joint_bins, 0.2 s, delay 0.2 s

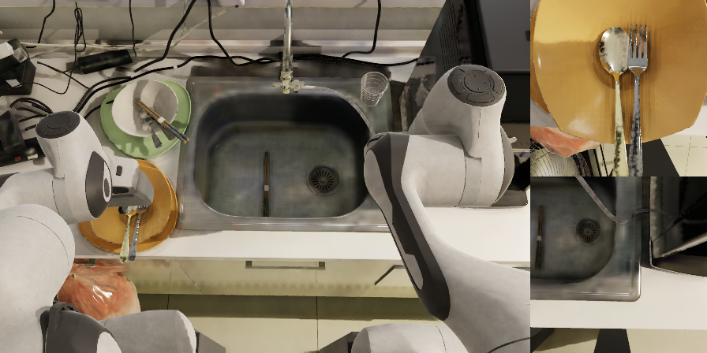R joints -1 -43 1 -156 -1 116 44, 328 -252 551, 5 -2 -100, 2 -100 3, 78. L joints 12 -24 5 -165 6 131 54, 288 344 395, -18 -1 -98, 7 -100 0, 41. Camera -27 3 1343, 38 2 -92, 2 -100 -1

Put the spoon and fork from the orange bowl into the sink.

128 128 128 128 128 128 128 255 127 151 127 131 126 149 128 139
